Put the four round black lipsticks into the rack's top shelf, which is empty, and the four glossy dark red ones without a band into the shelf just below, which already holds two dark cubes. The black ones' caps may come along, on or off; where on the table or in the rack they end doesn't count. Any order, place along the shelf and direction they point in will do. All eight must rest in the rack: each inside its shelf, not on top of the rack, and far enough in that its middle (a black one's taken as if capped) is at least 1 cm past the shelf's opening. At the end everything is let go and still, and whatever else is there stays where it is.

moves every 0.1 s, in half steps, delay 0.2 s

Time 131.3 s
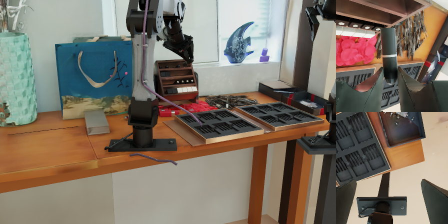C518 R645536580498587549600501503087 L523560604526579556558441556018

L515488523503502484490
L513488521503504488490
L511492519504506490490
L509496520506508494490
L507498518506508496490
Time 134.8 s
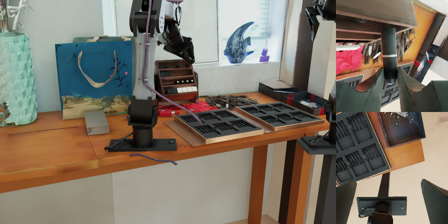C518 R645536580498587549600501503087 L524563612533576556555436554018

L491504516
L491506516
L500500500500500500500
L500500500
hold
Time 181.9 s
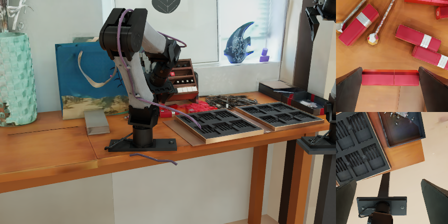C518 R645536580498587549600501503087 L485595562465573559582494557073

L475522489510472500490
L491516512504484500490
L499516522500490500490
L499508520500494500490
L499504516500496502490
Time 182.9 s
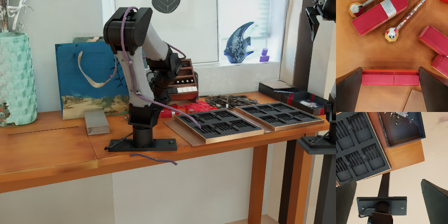C518 R645536580498587549600501503087 L482604561455574550571496571073

L498504508498498504490
L496502506498502506490
L496498504498506506490
L496494506500504506490
L496494506502504506490
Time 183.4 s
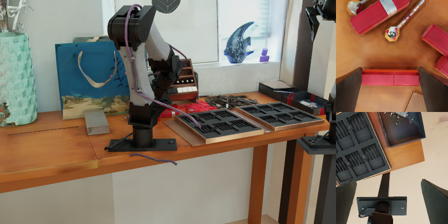C518 R645536580498587549600501503087 L482606561454576546571500571073

L496494506
L496494504
L496494506
L496494504
L496494506
L496494504
L496494504
L496494504
L496494504
L496494504
L496494504
L494494502
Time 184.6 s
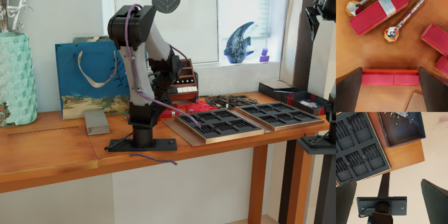C518 R645536580498587549600501503087 L482606561454575547571501570073

L496496502
L496496502
L496496500
L496496500
L498496500
L498496500
L496496500
L496496500
L496496500
L496496500
L496496500
L498496500502500500514
L498496500502500500514
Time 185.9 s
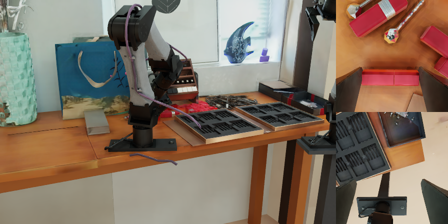C518 R645536580498587549600501503087 L482606561453575547572501570073

L498498500500500502511
hold
hold
hold
hold
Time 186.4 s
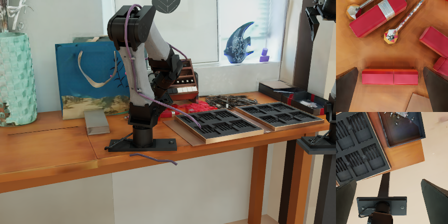C518 R645536580498587549600501503087 L482605562453574548572501570086

hold
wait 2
L498480492
L495456486
L498436492504506498500
L502426504510514496500
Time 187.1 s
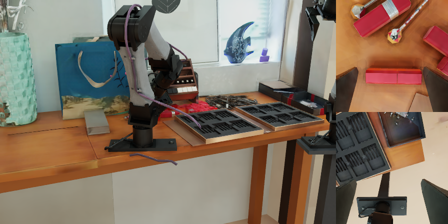C518 R645536580498587549600501503087 L481603559451575544572505570086

L502460500508528498491
L502494492506542498491
L501514484502550500489
L501526472494556502494
L507522476494560502491
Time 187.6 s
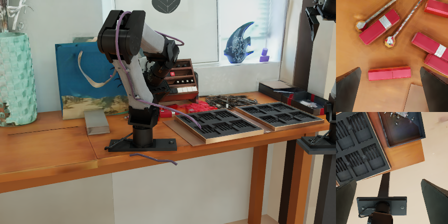C518 R645536580498587549600501503087 L480593561461570560581496558076

L513520479494564502494
L517522483496566502493
L521524485496568500500
L525524487498570500495
L531520488500572498500
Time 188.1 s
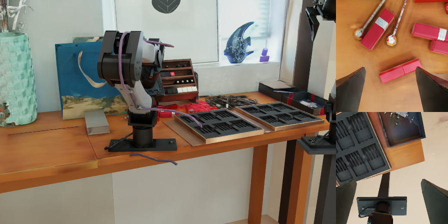C518 R645536580498587549600501503087 L478592558479567571595496532064

L537524482498574496500
L543528476496574492500
L543514484500576492500
L544496494506576492500
L544490500512578491486
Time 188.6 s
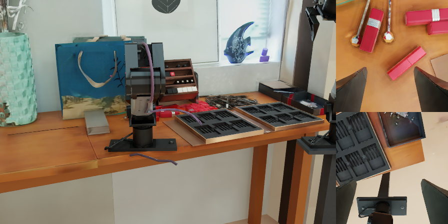C518 R645536580498587549600501503087 L478594556501568574600497500062

L542480502517578489486
L540474504521576489492
L540470506526576491500
L536470508528572493500
L531470511530566493500
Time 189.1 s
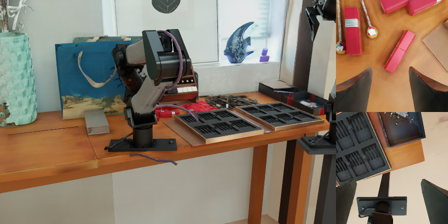C518 R645536580498587549600501503087 L480595553531568566593492465048

L527492511528550495500
L525510511528534495500
L522522507522522493500
L526528497514514489500
L526526493507510488500
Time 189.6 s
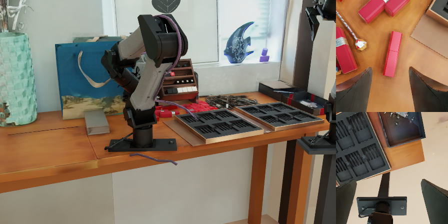C518 R645536580498587549600501503087 L481596554547563561581497441048

L526526493505506488500
L524516495505504488500
L518498503507504488500
L511480512512504491500
L513478511512504491500
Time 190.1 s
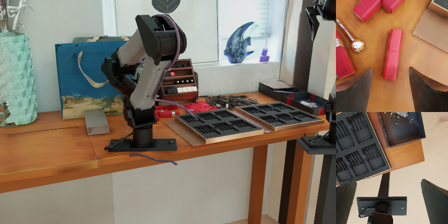C518 R645536580498587549600501503087 L481601554548563561579498439048

L513478511512504491500
L511478512512504491500
L511478512512504491500
L513478511512504491500
L513480511512504491500
L513480511512504491500
L513480511512504491500
L512480509510504492500
L512480509510504492500
L510482510510504492500
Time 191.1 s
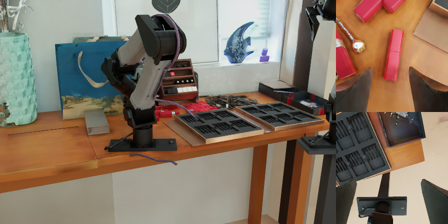C518 R645536580498587549600501503087 L481601554548562561579498439048

L510484508510504492500
L510484508508504492500
L510486508508504494500
L508486508508504494500
L510488506508504494500
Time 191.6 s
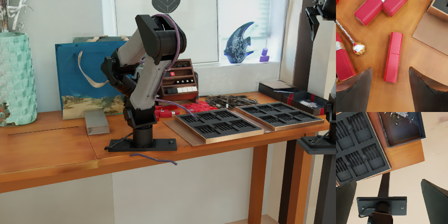C518 R645536580498587549600501503087 L482600555549561562579498439048

L510488506508504494500
L510488506506504494500
L510488506506504494500
L508488506508504494500
L508488506508504494500
L510488506506504494500
L510488506506502494500
L510488506506502494500
L508488506506502494500
L510494502506502492491
L512498499504502492491
L514504497504502492494
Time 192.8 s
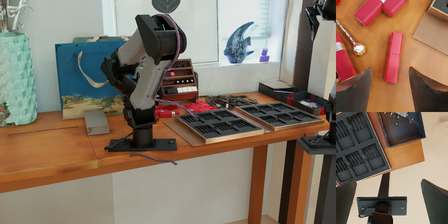C518 R645536580498587549600501503087 L482600555549561562579499439045

L516508493502502490500
L517514489499502488500
L521520485497502488500
L523522483497504488500
L521522485499504488500
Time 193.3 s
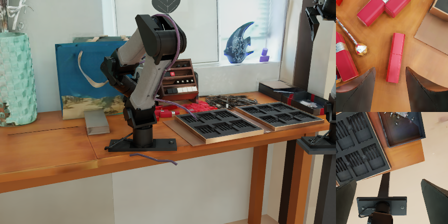C518 R645536580498587549600501503087 L481600555549561563579499439039

L517524487500504490500
L517520489502502490500
L517520487502502490500
L517522487502502490500
L517520487501504488500
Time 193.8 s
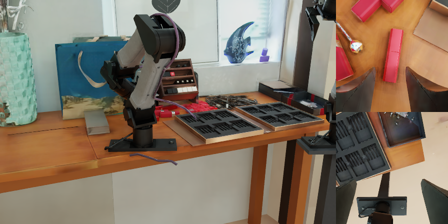C518 R645536580498587549600501503087 L481603554549561562579498439039

L519520487499504488500
L519520489502504490500
L519518489502504490500
L519520487501504488500
L519522487502502490500
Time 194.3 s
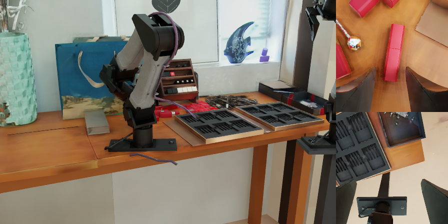C518 R645536580498587549600501503087 L481606554549561562579498439039

L519518487502502490500
L518508491502504490500
L514502495502502490500
L512498499504502492500
L500500500500500500500
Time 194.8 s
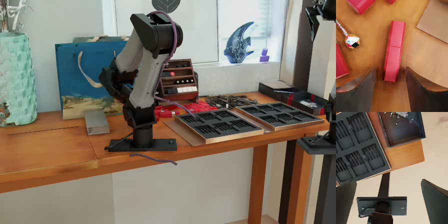C518 R645536580498587549600501503087 L481608554550560562579499438039

hold
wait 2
L500500500500500500469
L500500500500500500469
L500500500500500500483
L502500500500500500488
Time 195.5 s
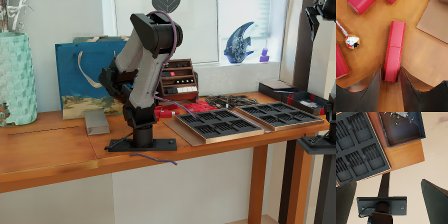C518 R645536580498587549600501503087 L481608554550561562579499438020

L502500500500500500488
L500500500500500500488
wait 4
L498492504506500504490
L494484508510500506490
L496486506508500506490
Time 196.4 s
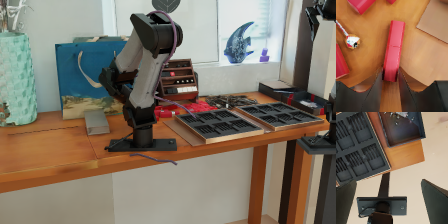C518 R645536580498587549600501503087 L480608554549561562579499439020

L500488506506502502490
L508478496502502496490
L514466489498502492490
L514448495496496496490
L510438506496492500490
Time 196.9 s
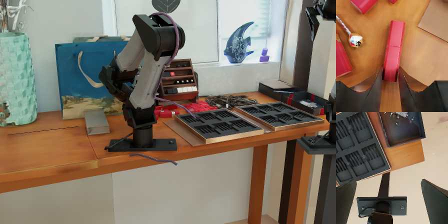C518 R645536580498587549600501503087 L481606552549562561579499439020

L524434533496476498490
L539436554494462494490
L540450546487454489490
L531470529477450481490
L523484523475450483490
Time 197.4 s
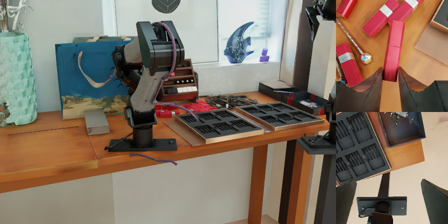C518 R645536580498587549600501503087 L486592560541562566583505444020

L521482527479456487490
L521480525480458491490
L519482523480460493490
L519482521482462495490
L519486517480462497490
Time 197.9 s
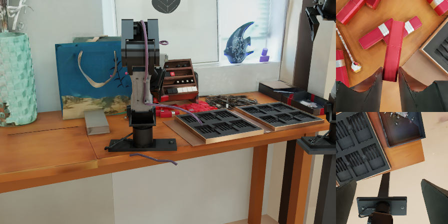C518 R645536580498587549600501503087 L493589565530570565593494463020

L529476529480456497490
L538466542480450499490
L526470537486456499490
L524466541488452499490
L530460545486448501490
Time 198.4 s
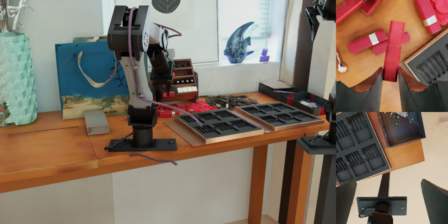C518 R645536580498587549600501503087 L500585570520578559598490480020

L549450558486444501490
L551446562488440501490
L549446562490438498490
L551446562490438498490
L553446562490440498490
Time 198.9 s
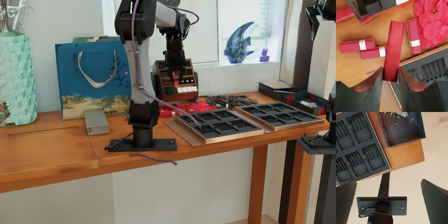C518 R645536580498587549600501503087 L511576580500587549599494512020

L557448563492440498490
L557452563494442498490
L557456561494444498490
L539478558498456494490
L525498555502468490490
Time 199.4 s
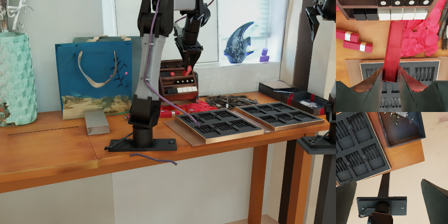C518 R645536580498587549600501503087 L522564591483592534590501544020

L508508538500478492490
L503510524498486492490
L499512520498492494490
L501512516
L503510518500500496490
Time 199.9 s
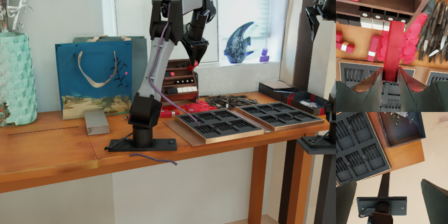C518 R645536580498587549600501503087 L526564600483592534584495554020

L505512518
L503512520502502498490
L503512518
L501512512
L498512506
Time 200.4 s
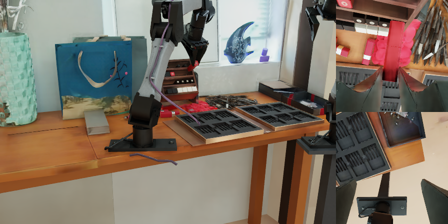C518 R645536580498587549600501503087 L527564603485592536584492554020

L498510506
L498508504
L498508506
L496508506
L498508504
L498508504
L498508504
L498508504
L498508504
L498508504
L498508504
L498508504
L498508504
L500508504
L500506504
L500506504
L500506504
L498506502
L498506502
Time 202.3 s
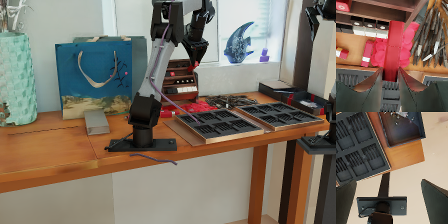C518 R645536580498587549600501503087 L527565603485592536584493554020

L498506502
L500506500
L500506500
L500506500
L498510504498502498508
L496512508
L494518510
L494522508494504500500
L494526510494504500500
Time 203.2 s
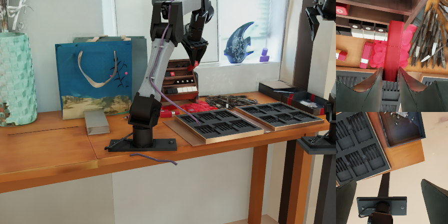C518 R645536580498587549600501503087 L527565605486592537584491554020

L494526510
L496520508
L496520506
L496522508
L496520510
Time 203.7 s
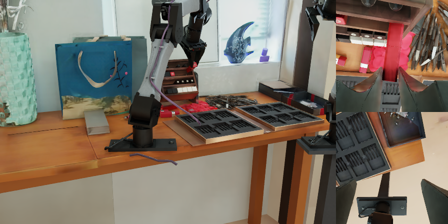C518 R645536580498587549600501503087 L526567607487592537585491553020

L494518510
L497516514
L497512512
L497514512
L497512514
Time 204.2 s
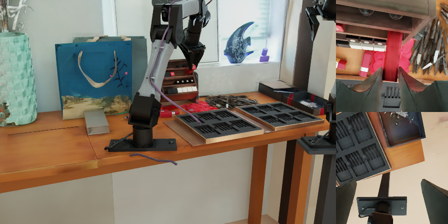C518 R645536580498587549600501503087 L525570609486593535585493553020

L499512512
L497512514502500500500
L497512514
L494514510
L492518506
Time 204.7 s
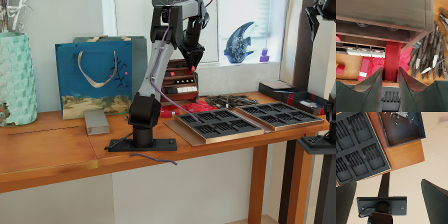C518 R645536580498587549600501503087 L525571612487592537585491552020

L492522508
L492522508
L492522510
L493520512
L494518510
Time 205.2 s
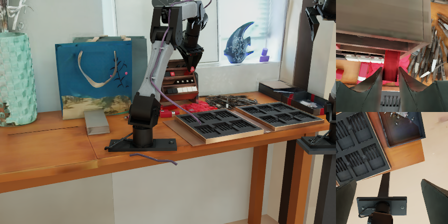C518 R645536580498587549600501503087 L524573614486592537585491553020

L496512508
L500506504
L502506502500502498514
L502506502500502498512
L500506500498500498507
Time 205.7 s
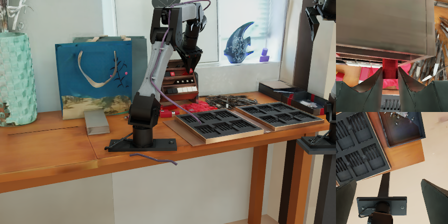C518 R645536580498587549600501503087 L523574615486592537585492553023

L498506494
L498508496
L498506496
L498506496
L498506496
L498506496
L498506496
L498506496
L498506496
L498506496
L498506496
L498506496
L498506496
L498506496
L498506496
L498506496
L498506496
L498506496
L498506496
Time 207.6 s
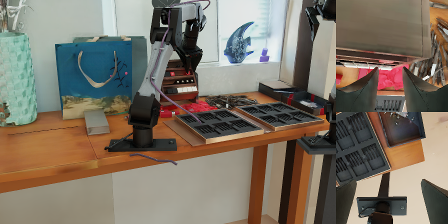C518 R645536580498587549600501503087 L523574616487592537585491552031

L498506496
L498506496
L500506496
L500506496
L500506496
L500506496
L500506496
L500506496
L500506496
L498494468496498506500
L497482442492496510500
L495478444494496510500
L496460454516510507500
L488454455530524507500
L461468448533532510507
L441486445529534517507
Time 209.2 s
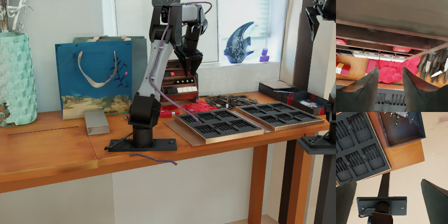C518 R645536580498587549600501503087 L522576608485592536586494550031

L448498456519526517500
L456512452515532515505
L460520452519538511505
L449522442523544515507
L449520442525546515505
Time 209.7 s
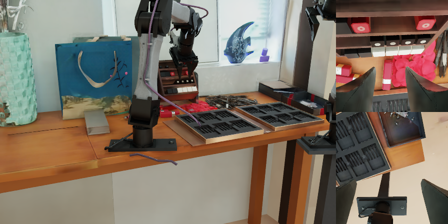C518 R645536580498587549600501503087 L515579599490584553595492531041

L447524446525548519507
L446528451523548519505
L446532455523548521500
L448532458523550519500
L450532462523552519500
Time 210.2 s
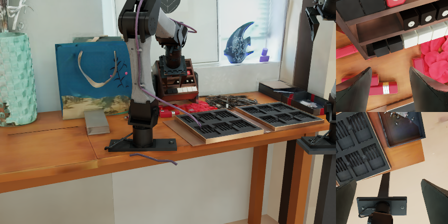C518 R645536580498587549600501503087 L503585590500572569600496505049

L454532464523554519500
L460532466525554519515
L464532466527556519515
L475540475519552515509
L487546483513546511500
